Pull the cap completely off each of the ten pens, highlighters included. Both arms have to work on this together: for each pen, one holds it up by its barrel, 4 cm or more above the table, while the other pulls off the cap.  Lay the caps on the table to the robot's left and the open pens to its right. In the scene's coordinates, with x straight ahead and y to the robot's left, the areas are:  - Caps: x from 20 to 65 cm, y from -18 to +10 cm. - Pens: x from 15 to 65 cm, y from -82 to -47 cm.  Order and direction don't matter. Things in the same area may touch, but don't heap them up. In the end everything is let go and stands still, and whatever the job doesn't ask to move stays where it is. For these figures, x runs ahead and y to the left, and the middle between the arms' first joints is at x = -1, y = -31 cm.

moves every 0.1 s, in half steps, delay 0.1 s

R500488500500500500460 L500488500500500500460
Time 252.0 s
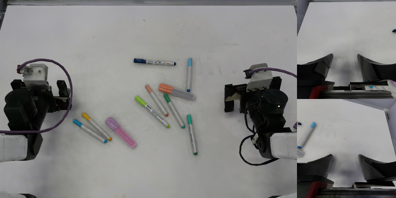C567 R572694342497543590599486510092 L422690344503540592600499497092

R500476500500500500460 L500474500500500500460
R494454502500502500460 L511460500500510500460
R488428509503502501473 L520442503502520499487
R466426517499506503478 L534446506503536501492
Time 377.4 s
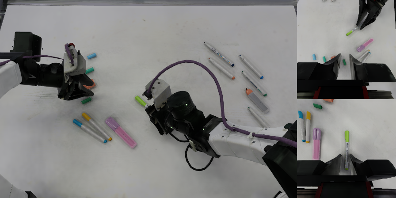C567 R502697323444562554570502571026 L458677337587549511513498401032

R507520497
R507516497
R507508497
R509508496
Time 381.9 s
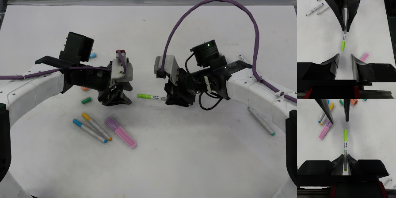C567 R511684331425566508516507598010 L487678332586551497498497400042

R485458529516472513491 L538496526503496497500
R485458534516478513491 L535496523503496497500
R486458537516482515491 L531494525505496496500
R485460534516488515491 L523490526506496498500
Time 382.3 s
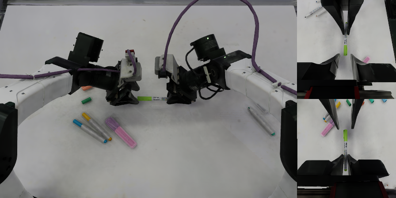C567 R511684330425566499506508600010 L491679333586551496498496400042

R482462532516492515491 L522492524506496498500
R481462533516494513491 L522494524506496498500
R479462536516494513491 L524496523506496498500
R479462536518496513491 L526496522
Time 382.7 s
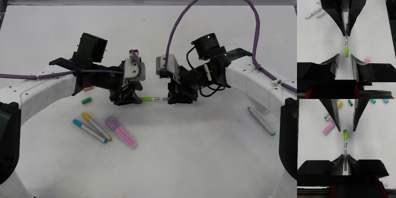C567 R512683330424565496502508600010 L494679333586551497499496400042

R481464533516496513491 L519494523
R490476523512498508491 L515494522
R494484517508498505491 L509492522
R496490512508500503491 L509490522
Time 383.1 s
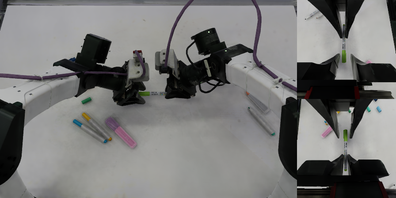C567 R510680333421562498500504600010 L496680333586551498499497400042

R498496507 L508490521
L508490521
R501504497 L507490519
R502504495 L505492513
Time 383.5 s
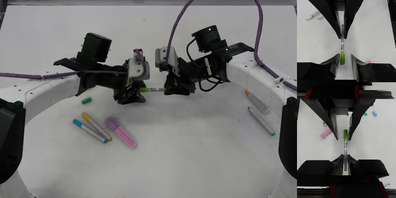C567 R509678335420560500500500600010 L496679335586550499500498400042

R502504495 L502496506
R502506495
R502504495
R502504495
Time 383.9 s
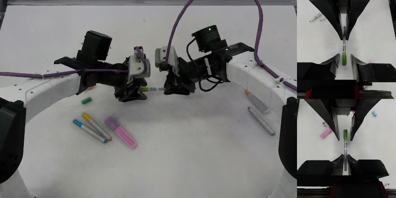C567 R509678335420560500500500600010 L497679336587550500501499400042

R502504495
R502504495
R502504495
R501502497
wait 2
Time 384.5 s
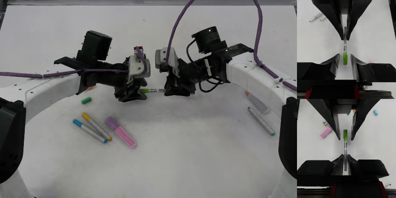C567 R509679335420560499500501600010 L497678336587550500501499400042

hold
L499502498498500501460
L499502498498500501460
L499502498498500501470
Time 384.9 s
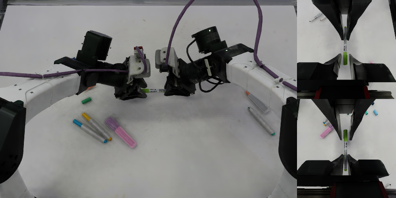C567 R509679335420561499500501600010 L497679336587550500501499400021

L498502501500500500488
L498502501500500500488
L498502501500500500488
R515504499497502497491 L487506501497500503490
R527508498493504494491 L476510498496498506490
R552516497488508490491 L452518499491496510490
R577524499482510486491 L430526497486494514490
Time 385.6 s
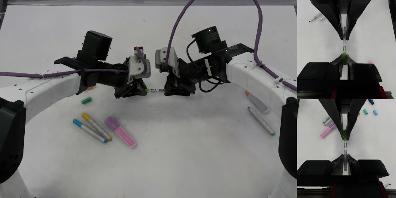C567 R509679335420561500500501600010 L497679336587550500500499400012

R601526502481512484491 L405528498482490515490
R625528503482514481491 L379532501479486519490
R634528509487518482491 L364530503481482518490
R602518504495512491491 L391516490489490511490
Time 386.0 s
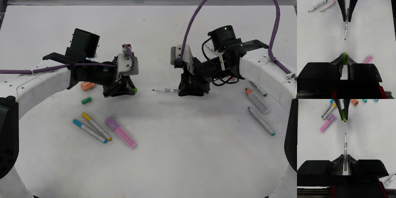C567 R523681336423564501508509599010 L485681338584554501505494400012

R578518507501520497491 L410510489497488503490
R571520513504530500491 L412508493502482499490
R571518524510542503491 L406504501503474497490
R571510546516550502491 L411494515510470494490
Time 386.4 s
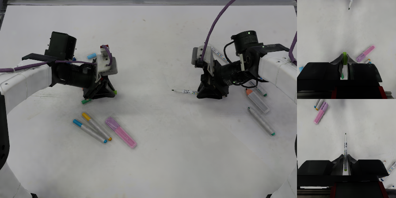C567 R536685335425566507520513597010 L470686338582557506515488402012

R569506557520554503491 L418488527515468494490
R569508564520556503491 L419490529515466494490
R570508565522556500491 L418492531515466494490
R572508567522558500491 L416492532516464496490
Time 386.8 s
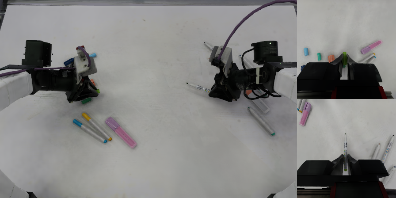C567 R546688339429564528544510589010 L457688340580556521530491405012

R572510567522554500491 L413494531514464497490
R572512565522550500491 L415492530515464499490
R554504557519536499491 L441486525513474499490
R539516547516522498491 L448494520513478499490
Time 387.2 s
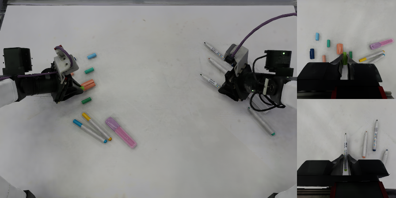C567 R554692344437562546563507577010 L446690344577554535545493411012

R529528536512512498491 L456498519512482498490
R526540529507508497491 L453502516510482498490
R522544517503506497491 L459510511508486499490
R516534513503504497491 L473518508504492499490
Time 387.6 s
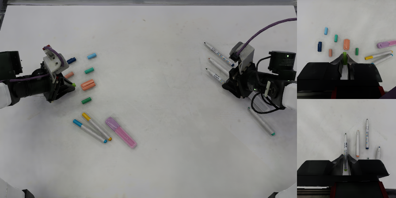C567 R559695349441560554570503572010 L438690347572552545555498416012

R511522513505502496491 L483528500
R511520511505502496491 L486530497
R510522509 L486524497
R509522507 L488518496
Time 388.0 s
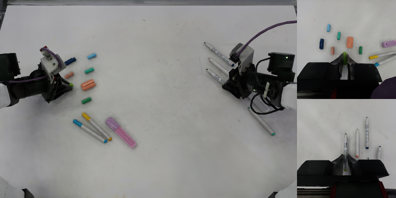C567 R559696349441559555570503571010 L436693349571552547556498417012

R509520507 L492518495
R509518507 L493520494
R509518507 L495518493
R509518507 L495512493
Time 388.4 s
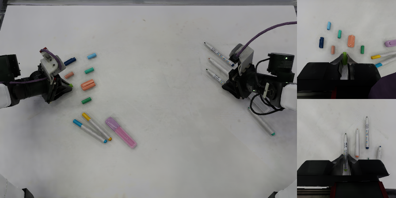C567 R559697350442559556570502571010 L435696349571552548557497418012

R508516505 L495506493
R508508503 L495504493
R505504502 L495504491
R504504499 L496504491
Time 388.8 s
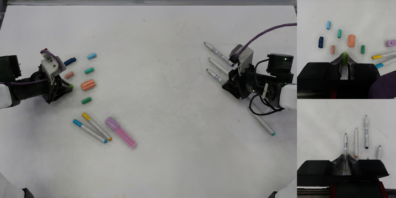C567 R560698350443559556571501571010 L435697349571552548557498418012

R501504497 L497504493
R500504496 L500500496
R500504496 L503498497
R500504496 L503498497
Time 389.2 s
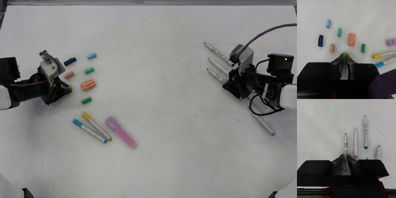C567 R560698351443559557571500571010 L434697348570552548557498418012

R500504496 L503498497
R500504496 L503498497
R500504496 L503498497
R500504496
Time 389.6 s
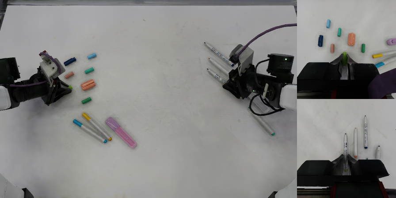C567 R561698351443559557571500571010 L434697348571552548557498418012

R499502496
R499504496
R499502496
R499504496498500501516 L500498500500500500522
R499502496498500501516 L500498500500500500522
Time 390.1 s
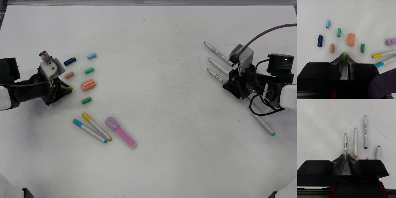C567 R561698351443559557571500571010 L434697348571551548557498418012

R499502496498500501514 L500498500500500500520
hold
hold
hold
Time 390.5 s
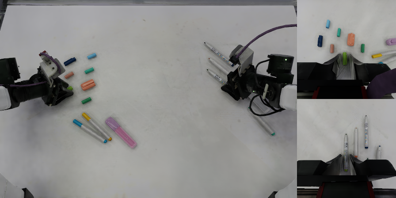C567 R560699350442559557570500571024 L434697348571551548557498418033

hold
R502488499
R502472499
R502444499 L500488500
R502416499 L501480502
R492398501 L501466502
R483384511511500500500 L500450504
R458398501513500501500 L499428509
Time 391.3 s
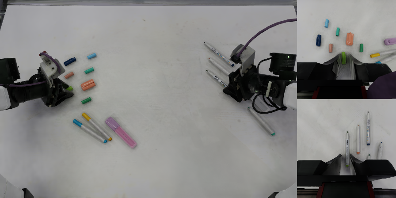C567 R561694347444563553571504570024 L434697347572552547557496418033

R436422488512500504500 L498412511
R414442477512498504500 L501410502507508502500
R408458467510498505500 L504418488504516500500
R413462473512502504500 L509436462502530499500
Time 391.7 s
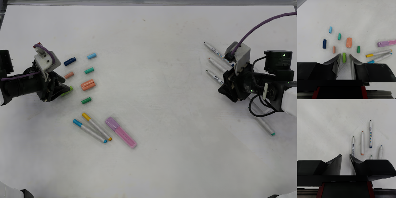C567 R553688342444564552571504571024 L434686347572551547556498417033

R416456483517504504500 L513450446499540498500
R415452485519504506500 L515462443499538498500
R415452485519506506500 L516468447500536496500
R414452488520506507500 L513478461500524496500
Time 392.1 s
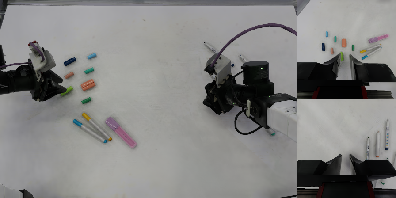C567 R541689333445567550570505572024 L435679342578551536543498410033

R412452489520506507500 L510482477501516497500
R412452489521506509500 L506488489501508497500
R411452487519508510500 L504490499
R411452485519508512500 L503488503
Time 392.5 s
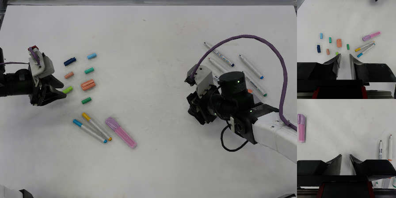C567 R529690326446568550569503572024 L436678337581550529536497407033

R409450486519508512500 L502488506
R408452484518508514500 L500490506
R406450484518508514500 L500492506
R406452484516510515500 L501496502
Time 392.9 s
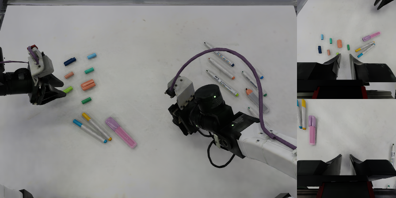C567 R518690319447568550569501573024 L436677338582550529535498406033

R406454483516510515500
R404456483515510516500
R398454485515510516500
R393450489513510518500
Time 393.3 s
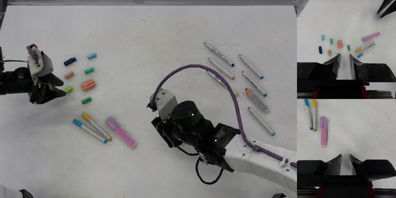C567 R507692310448569550569499573024 L436676338582549529534499406033

R391444495515510522500
R412444504515510522500
R421450507512508521500
R426450509512508521500
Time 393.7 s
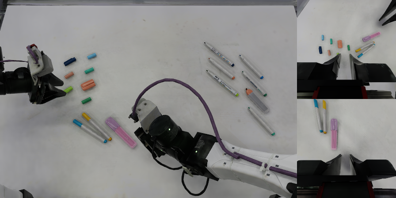C567 R497693305450569551570497572024 L436676338582549529534499406033

R421448507513506523500
R424450503513504523500
R429448506513504523500
R433446510513504523500
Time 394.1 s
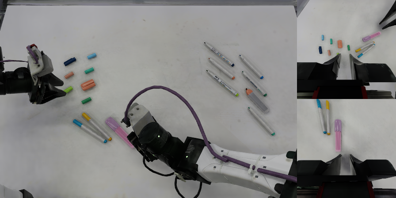C567 R493694302451570552570496571024 L436676338582549529534499406033

R434444512511504524500
R434444512511504524500
R435446510511502524500
R437448509511502524500
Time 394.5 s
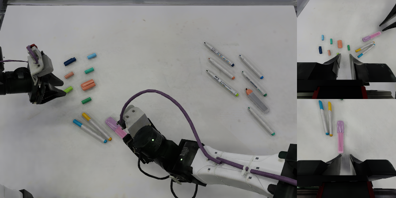C567 R490694302451569553571496570024 L436676338582549529534499406033

R442448511511502524500
R446446514511502524500
R446442516511502524500
R446442516511502524500
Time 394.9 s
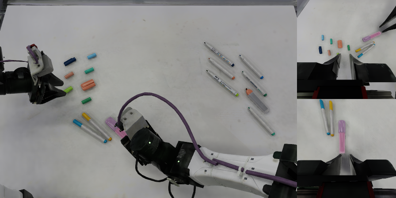C567 R489695301452569554571496570024 L436676338582549529534499406033

R446442516511500524500
R448444516511500524500
R454450513508500521500
R469464510506500515500
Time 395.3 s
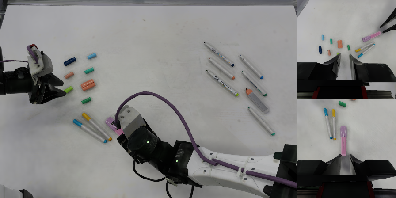C567 R485691302448565555572497570024 L436676338582549529534499406033

R487480505503500507500
R498492501
hold
hold
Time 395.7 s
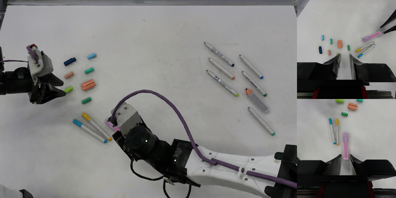C567 R482688303445561557572500570024 L436676338582549529534499406033

hold
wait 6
R504502499
R504504499
R504506499
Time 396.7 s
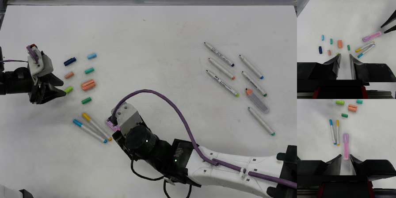C567 R482687303445561557572500570024 L436676338582549529534499406033

R504506499
R498514501499500498516
R495522504500498500516
R492536507500496500512
R491548510
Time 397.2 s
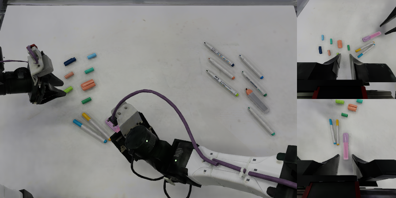C567 R482687303445561557572500570040 L436676338582549529534499406033

R493554509
R495554504
R499546503
R501542502
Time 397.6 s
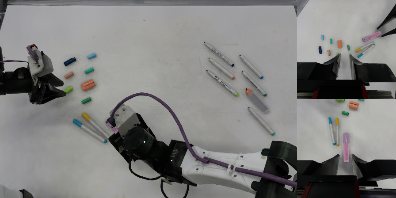C567 R481692304444561557571500570040 L436676338582549529534499406033

R502544499
R502540499
R503542501
R503542501
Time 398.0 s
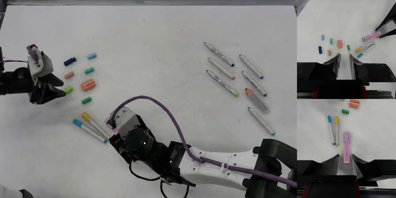C567 R480694304444560557571500570040 L436676338582549529534499406033

R504538499
R506534498
R506528498
R504526499
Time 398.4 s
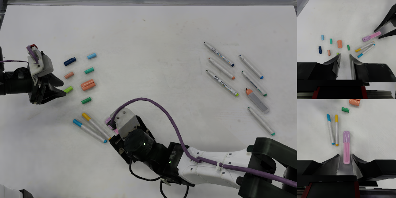C567 R480696304444560557571500570040 L436676338582549529534499406033

R506526498
R506524500
R504516500
R503506503
